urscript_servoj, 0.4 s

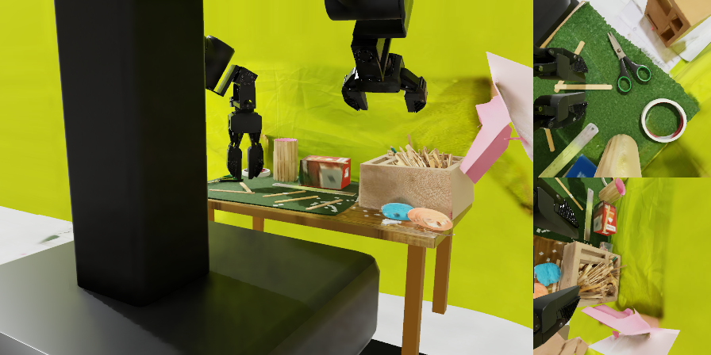R joints 47 -12 2 -118 -8 10 0, 268 -229 218, 80 12 -58, 14 -99 -1, 82. L joints -7 8 -17 -65 82 28 59, 312 161 35, 1 1 -100, 70 -72 0, 19. Camera -768 -576 310, 83 52 -21, 53 -85 0
servoj([0.8243, -0.2074, 0.0302, -2.0614, -0.1312, 0.1826, 0.0055]) # right
rq_move(0) # right
servoj([-0.1214, 0.1386, -0.2891, -1.1294, 1.4334, 0.4960, 1.0347]) # left
rq_move(196) # left

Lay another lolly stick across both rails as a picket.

servoj([-0.1404, 0.1338, -0.2925, -1.0809, 1.4246, 0.4877, 1.0050]) # left
rq_move(195) # left
